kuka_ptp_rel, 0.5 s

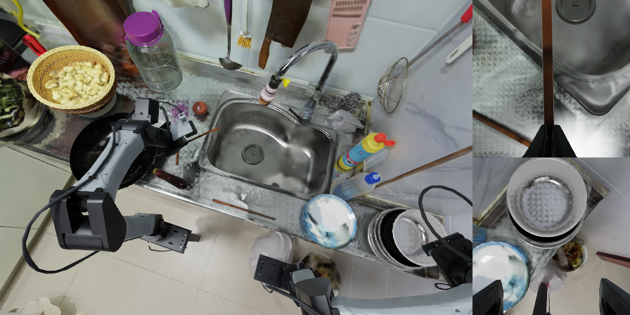R joints -61 80 105 -89 -5 -12, 146 -465 319, 29 -35 -89, -75 -67 2, 68. L joints 15 82 57 -46 24 57, 312 240 111, 39 -32 -87, -71 -70 -6, 6. Camera 48 -38 819, 35 11 -93, 30 -95 0

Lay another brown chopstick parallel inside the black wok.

R: GRIP(68.8)
L: PTP_REL {A1 27.70, A2 -0.23, A3 -0.58, A4 -2.36, A5 1.81, A6 6.83}
L: GRIP(0.0)
